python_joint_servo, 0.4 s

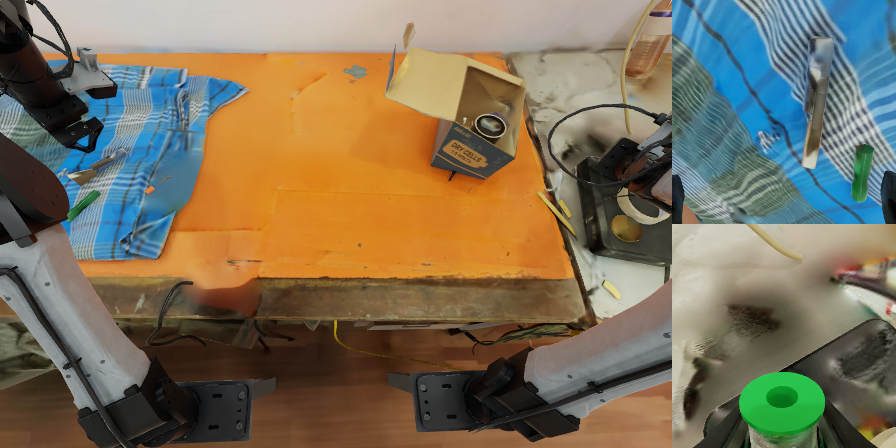R joints -41 115 65 13 -1 0, 399 -577 74, 60 -51 -61, -65 -76 -1, 33. L joints 22 139 136 -75 -15 64, 461 464 124, 9 31 -95, -63 -72 -30, 98. Camera 57 3 567, 41 -3 -91, -4 -100 2
right.servo_j([-0.718, 2.016, 1.138, 0.222, -0.012, -0.002])
right.gripper.move(0.033)
left.servo_j([0.388, 2.421, 2.377, -1.317, -0.264, 1.109])
left.gripper.move(0.098)

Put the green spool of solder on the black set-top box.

right.servo_j([-0.728, 2.049, 1.110, 0.310, -0.004, 0.002])
right.gripper.move(0.000)
